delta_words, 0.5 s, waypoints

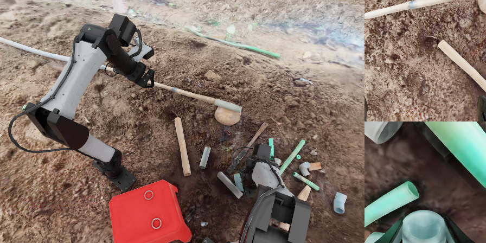R 264 807 248, 13 99 8, 10 7 -99, 34. L -150 517 551, 28 90 34, 81 -3 -59, 98. Camera 1186, 0 82 57, 100 0 0

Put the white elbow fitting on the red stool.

R left 2 up 50 tipaway 6 tipright 3 close 34 L right 0 tipaway 0
